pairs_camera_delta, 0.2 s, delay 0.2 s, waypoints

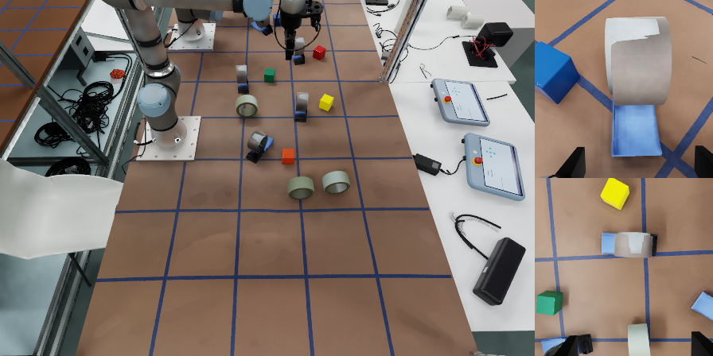R 77 -473 1040, -1 42 91, -2 91 -42, 88. L -86 -965 1645, 40 78 49, -74 58 -33, 88. Camera 989, -1 -50 -86

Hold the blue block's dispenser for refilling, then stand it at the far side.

L: position x=+13 y=+26 z=+15 rotation rx=-0.1 ry=-0.4 rz=+0.3
